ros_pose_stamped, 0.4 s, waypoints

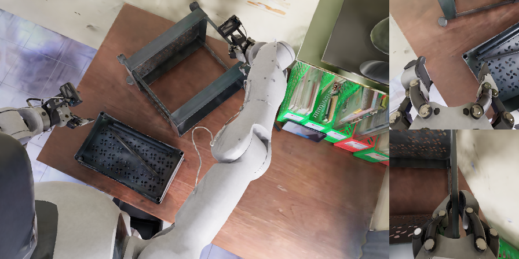R 682 -342 198, 56 46 -69, 72 -68 14, 13. L 381 135 175, 54 -44 -72, -75 -64 -17, 92. Camera 156 -277 1070, 22 3 -98, 14 -99 1
right_pose: {position: {x: 0.6822, y: -0.3420, z: 0.1979}, orientation: {x: -0.832, y: -0.391, z: -0.382, w: 0.096}}
right_gripper: {position: 0.0130}
left_pose: {position: {x: 0.3814, y: 0.1355, z: 0.1747}, orientation: {x: 0.830, y: -0.415, z: 0.365, w: 0.080}}
left_gripper: {position: 0.0922}

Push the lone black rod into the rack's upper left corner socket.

right_pose: {position: {x: 0.6784, y: -0.3414, z: 0.1921}, orientation: {x: -0.834, y: -0.393, z: -0.375, w: 0.098}}
right_gripper: {position: 0.0000}
left_pose: {position: {x: 0.3417, y: 0.0815, z: 0.1632}, orientation: {x: 0.759, y: -0.572, z: 0.296, w: 0.100}}
left_gripper: {position: 0.0779}
